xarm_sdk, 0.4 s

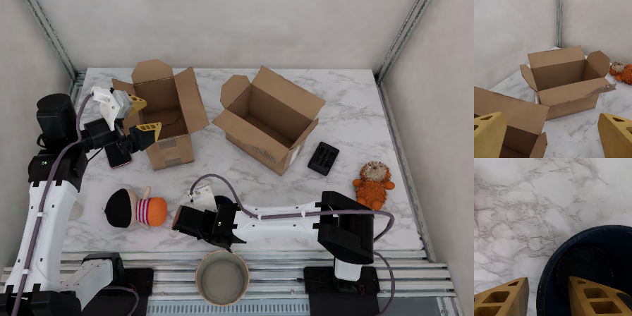R 159 64 75, 50 21 -84, 40 -92 1, 27. L 293 178 362, 55 -82 -17, -83 -55 0, 66. Camera -157 6 973, 49 -3 -87, -1 -100 3
right.set_servo_cartesian([158.8, 64.2, 75.0, 179.4, -32.7, 23.8])
right.set_gripper_position(251)
left.set_servo_cartesian([293.3, 178.2, 362.3, -179.6, -80.0, -56.8])
left.set_gripper_position(600)

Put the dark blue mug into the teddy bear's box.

right.set_servo_cartesian([161.6, 63.9, 95.0, 179.6, -33.4, 23.7])
right.set_gripper_position(0)
left.set_servo_cartesian([293.4, 178.3, 362.3, -179.7, -80.0, -56.7])
